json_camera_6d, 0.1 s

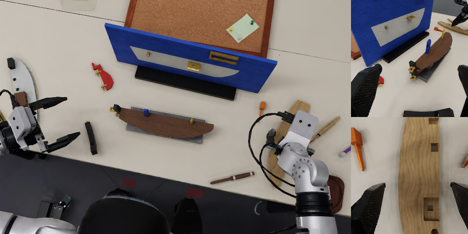R 275 55 919, 20 -22 95, 91 41 -10, 73. L -233 0 809, 88 -36 31, 44 87 -24, 81. Camera 940, 0 -26 -96
{"right": {"position": [0.275, 0.055, 0.919], "rotation": [0.365, -0.887, -0.283, 0.909, 0.405, -0.100], "gripper": 0.073}, "left": {"position": [-0.233, 0.000, 0.809], "rotation": [0.177, -0.349, -0.920, 0.436, 0.866, -0.244], "gripper": 0.081}}

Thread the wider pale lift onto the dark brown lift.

{"right": {"position": [0.282, 0.054, 0.928], "rotation": [0.364, -0.886, -0.287, 0.906, 0.408, -0.110], "gripper": 0.073}, "left": {"position": [-0.232, 0.000, 0.809], "rotation": [0.177, -0.349, -0.920, 0.436, 0.866, -0.245], "gripper": 0.081}}
